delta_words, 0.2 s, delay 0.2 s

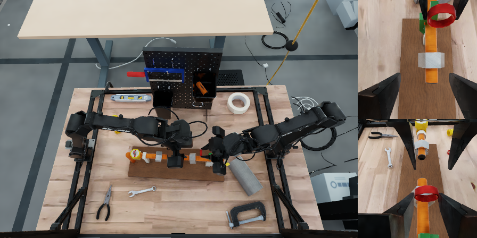R 77 835 260, -79 61 5, 6 0 100, 28. L 2 853 279, 50 87 -3, -6 0 -100, 56. Camera 1029, -3 89 45, 100 3 0

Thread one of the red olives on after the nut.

R left 25 down 8 away 1 cw 1 tipleft 1 close 12 L left 23 down 1 away 14 tipaway 0 close 11
